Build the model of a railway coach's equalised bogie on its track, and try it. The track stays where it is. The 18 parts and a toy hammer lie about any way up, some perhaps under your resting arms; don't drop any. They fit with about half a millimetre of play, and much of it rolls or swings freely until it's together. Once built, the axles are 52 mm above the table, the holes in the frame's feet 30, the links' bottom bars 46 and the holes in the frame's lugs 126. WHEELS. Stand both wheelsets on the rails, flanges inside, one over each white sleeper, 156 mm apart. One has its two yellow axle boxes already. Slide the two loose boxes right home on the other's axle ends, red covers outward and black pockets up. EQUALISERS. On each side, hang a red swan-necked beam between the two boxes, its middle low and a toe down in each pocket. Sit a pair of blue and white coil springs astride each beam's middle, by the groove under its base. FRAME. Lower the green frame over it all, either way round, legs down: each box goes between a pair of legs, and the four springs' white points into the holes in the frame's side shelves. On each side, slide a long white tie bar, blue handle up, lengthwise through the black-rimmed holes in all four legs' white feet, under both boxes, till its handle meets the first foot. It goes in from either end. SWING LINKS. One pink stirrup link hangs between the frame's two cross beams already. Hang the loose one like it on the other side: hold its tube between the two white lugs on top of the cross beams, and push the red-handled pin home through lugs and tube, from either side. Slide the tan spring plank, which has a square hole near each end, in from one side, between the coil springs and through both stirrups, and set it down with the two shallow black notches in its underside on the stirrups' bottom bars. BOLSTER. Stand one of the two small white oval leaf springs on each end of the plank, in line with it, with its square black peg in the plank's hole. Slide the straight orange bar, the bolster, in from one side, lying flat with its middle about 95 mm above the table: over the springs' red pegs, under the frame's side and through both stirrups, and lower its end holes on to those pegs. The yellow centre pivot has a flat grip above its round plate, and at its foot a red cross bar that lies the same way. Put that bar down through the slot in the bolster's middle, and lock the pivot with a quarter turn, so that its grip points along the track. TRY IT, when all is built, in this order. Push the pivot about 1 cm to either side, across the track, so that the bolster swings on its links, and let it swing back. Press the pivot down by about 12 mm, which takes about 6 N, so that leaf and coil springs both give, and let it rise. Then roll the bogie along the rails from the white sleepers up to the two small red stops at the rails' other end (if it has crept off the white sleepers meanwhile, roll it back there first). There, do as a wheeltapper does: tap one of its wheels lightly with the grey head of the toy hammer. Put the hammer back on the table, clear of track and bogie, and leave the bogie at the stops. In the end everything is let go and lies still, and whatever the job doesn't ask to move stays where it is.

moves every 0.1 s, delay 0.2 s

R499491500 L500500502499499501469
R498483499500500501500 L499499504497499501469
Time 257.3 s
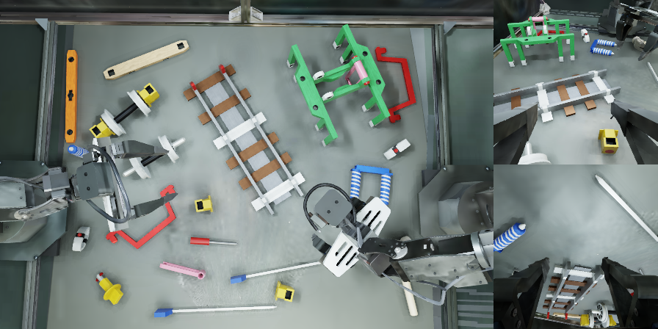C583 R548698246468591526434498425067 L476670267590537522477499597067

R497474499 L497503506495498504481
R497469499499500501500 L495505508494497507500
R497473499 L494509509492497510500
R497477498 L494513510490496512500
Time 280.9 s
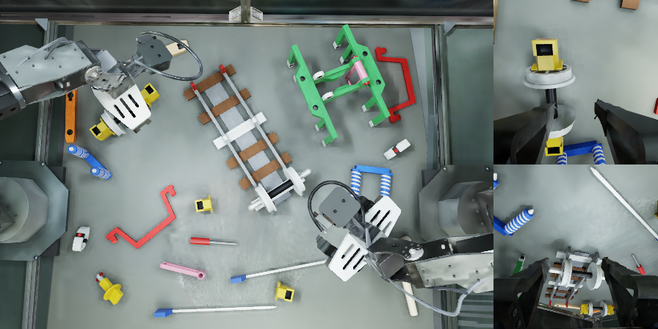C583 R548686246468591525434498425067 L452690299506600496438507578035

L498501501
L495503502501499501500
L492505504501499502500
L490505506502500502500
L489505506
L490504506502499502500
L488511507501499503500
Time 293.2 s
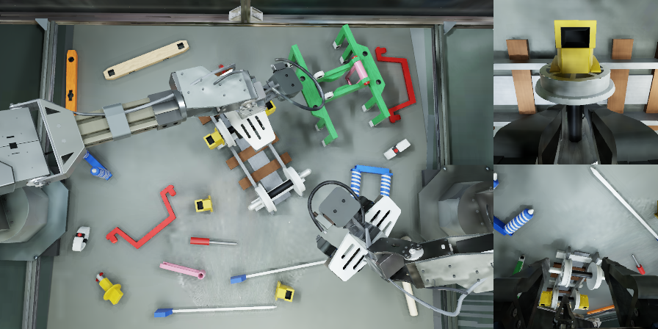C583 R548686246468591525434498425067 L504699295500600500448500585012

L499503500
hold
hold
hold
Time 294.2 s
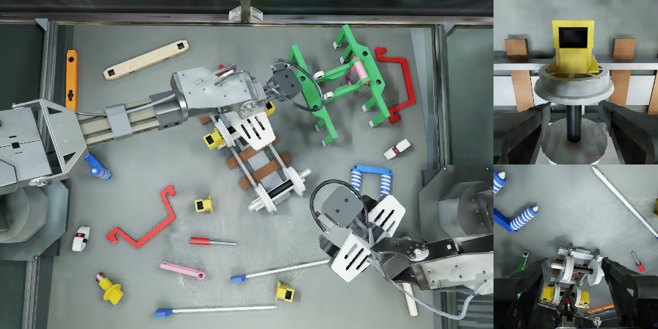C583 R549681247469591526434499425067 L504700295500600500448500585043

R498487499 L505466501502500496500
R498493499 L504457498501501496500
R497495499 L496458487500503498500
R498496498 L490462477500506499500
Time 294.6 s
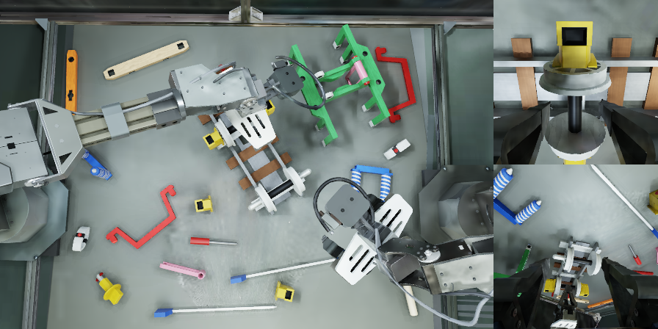C583 R549676247469591526434499425067 L504692294500600500448500585043

R497495498 L486473466500509499500
R498496499 L483484460500511499500
R498497499 L485491466500509499500
R498498499 L485496466500509499500
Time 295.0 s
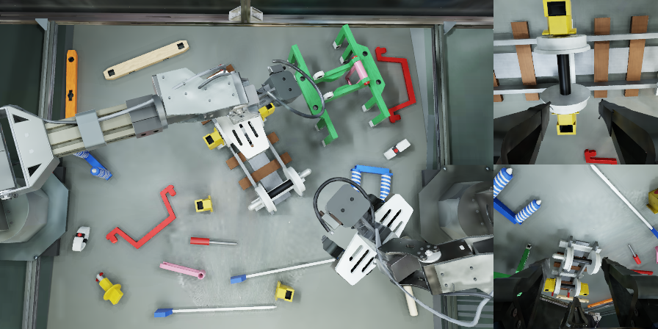C583 R548676246469591526434498425067 L499685286500600500454500589043

L484501466500509499500
L483502464500510499500
L484505462500511499500
L483508464500510499500
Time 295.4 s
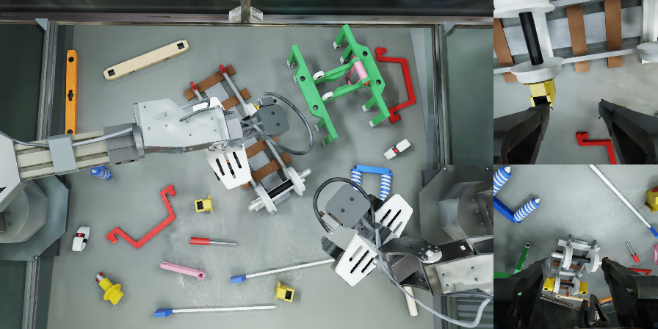C583 R548675246468591526434498425067 L493686272501600500465500594043

L485508467500509499500
L490505478500506500500
L492507485500505500500
L493510488500504500500
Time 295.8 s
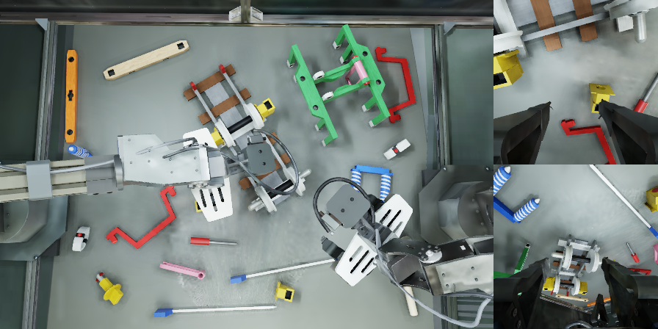C583 R548675246468591526434498425067 L489688263502600500473500596043

L494511488500504500500
L495510489500504501500
L495508491500503501500
L496507492
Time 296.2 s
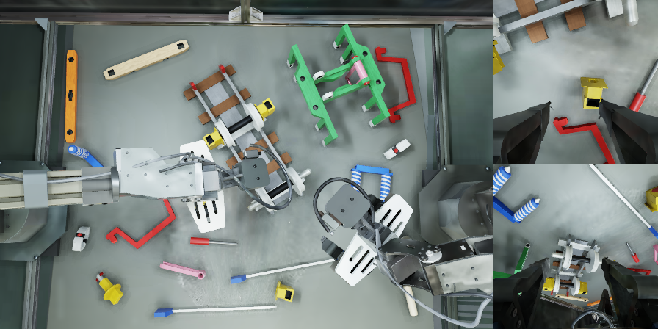C583 R548675246468591526434498425067 L486692259501600500476500597043

L497506493
L497505494500502501500
L496505494
L496505494
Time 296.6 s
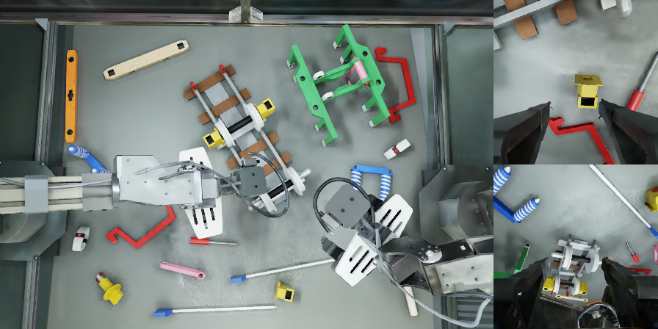C583 R548675246468591526434498425067 L486694257501600500478500598043

L497505494500502500500
L498504495
L498502497
L499500497
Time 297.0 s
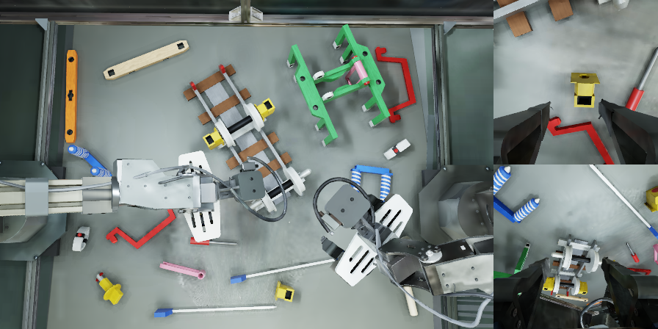C583 R548675246468591526434498425067 L485695256501600500479500598043

L498500498
L499500498
L499499498
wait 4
L498510497500501501500
L497518496500501502500
L497517497
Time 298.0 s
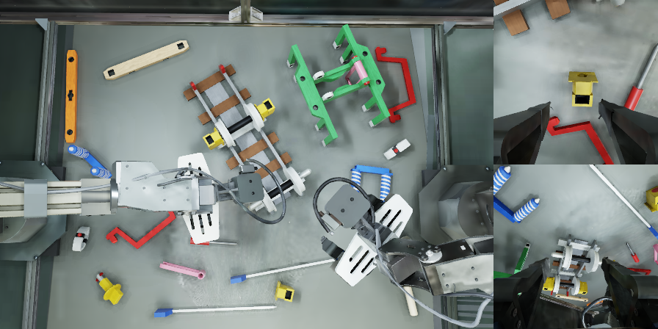C583 R548675246468591526434498425067 L484696255501600500480500598043

L498519497
L497520496500501501500
L498520496
L499515498
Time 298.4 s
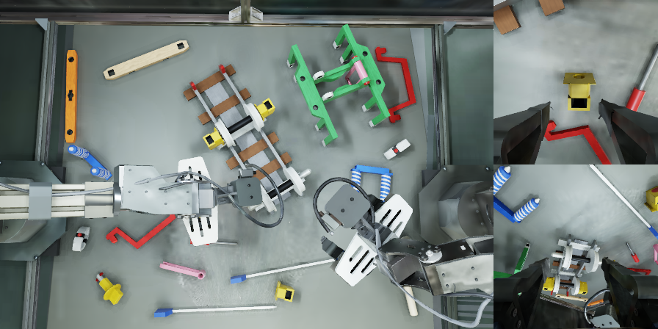C583 R548675246468591526434498425067 L484700254501600500481500598043

L499514499
L499513499
L498515500
L498514500
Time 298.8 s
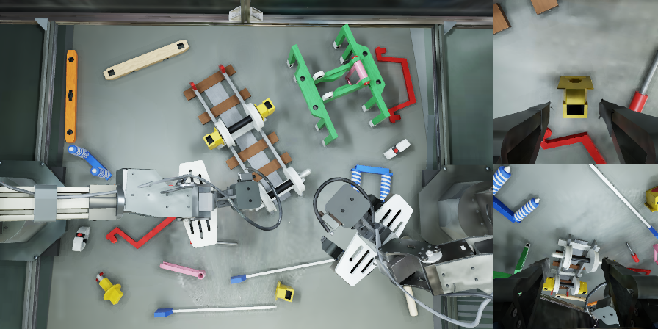C583 R548675246468591526434498425067 L484703254501600500482500598043

L499513500
L498513501
L498511501
L497510501
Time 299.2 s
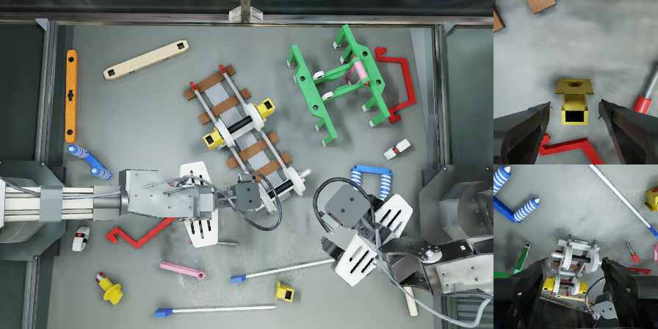C583 R548675246468591526434498425067 L484705253501600500482500598043

L498507501
L499507501
L499506501
L498507501
L499504500
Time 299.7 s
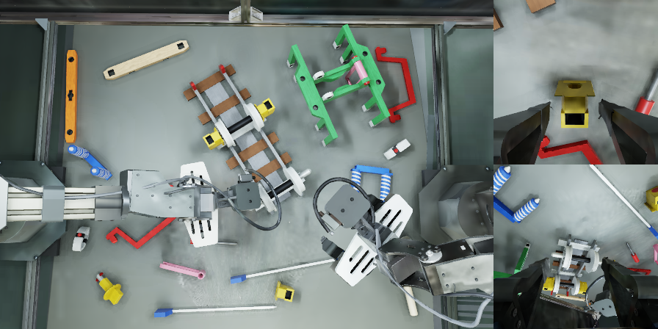C583 R548675246468591526434498425067 L484707253501600500482500598043

L500502501
hold
hold
hold
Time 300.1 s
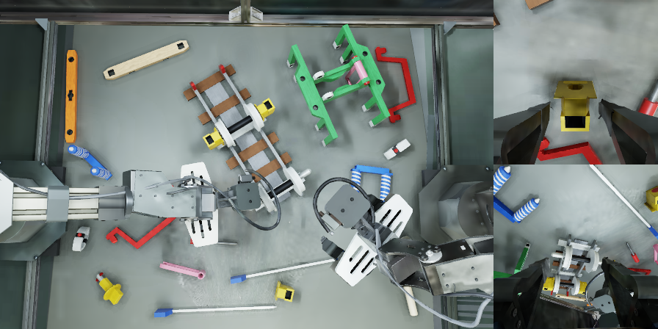C583 R548675246468591526434498425067 L483708253500600500482500598043

hold
L501500500500500499460
L501499500500500499460
L500499500500500499471
L500499500500500500477
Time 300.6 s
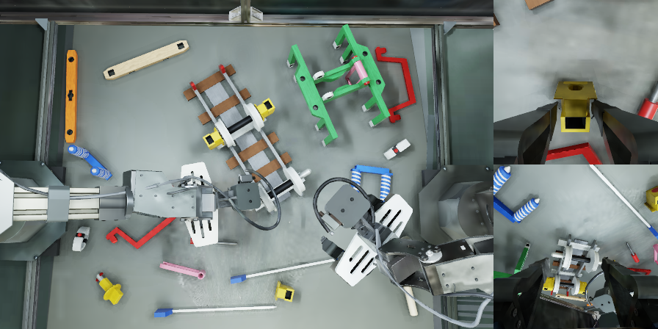C583 R548675246468591526434498425067 L484708254500600500482500598024

L500499499500501500477
L499500500500500500477
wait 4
L503488500500500499490
L508477499500499497490
L514475496500495497490
L519478493500491498490
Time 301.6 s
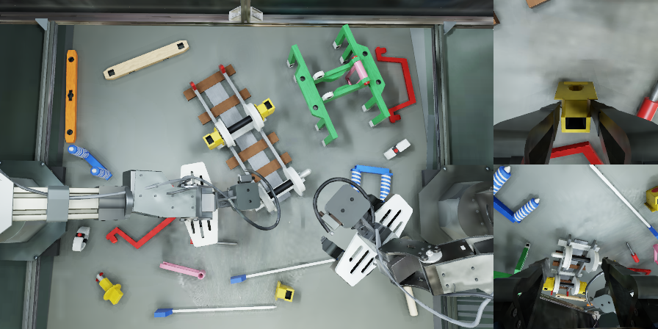C583 R548675246468591526434498425067 L484705253500600500480500598024

L525481488500487499490
L528485485500485499490
L522491488500489499490
L520495491500491500490
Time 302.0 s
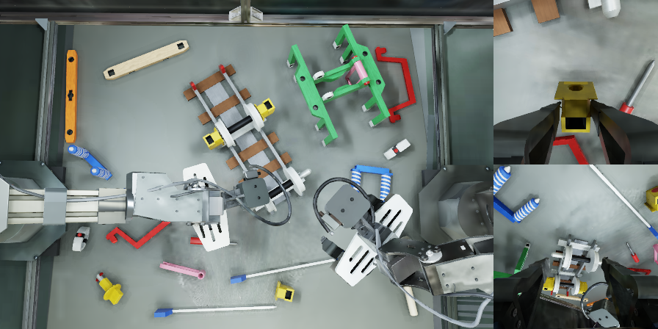C583 R548675246468591526434498425067 L490699250500600500464500593024

L519496492500490500490
L519496492500491500490
L515497494500495499490
L513497496500496500490
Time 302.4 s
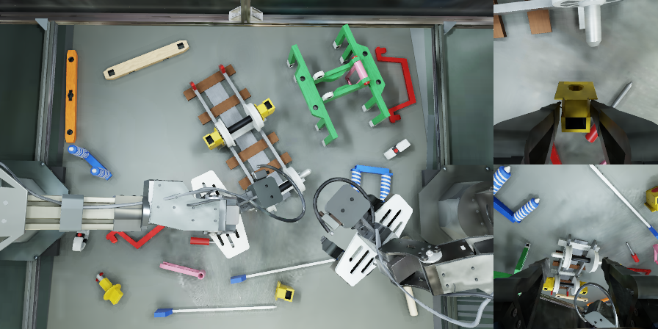C583 R548675246468591526434498425067 L495698248500600500453500588024

L514498496500496500490
L514498498500496500490
L511499497
L510498499
